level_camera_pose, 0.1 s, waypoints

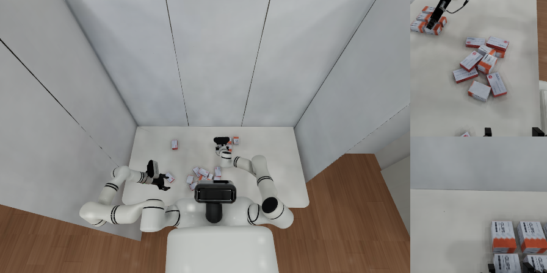R 85 1346 685, -2 79 62, 100 -1 4, 42. L -255 1237 398, 53 84 12, 22 0 -98, 58. Camera 1396, -2 87 50, 100 2 0
R521836421498579562600499504042 L436809349553584512522500402058

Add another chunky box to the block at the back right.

R523830415492586551598497520045 L443813351548586519540498408053
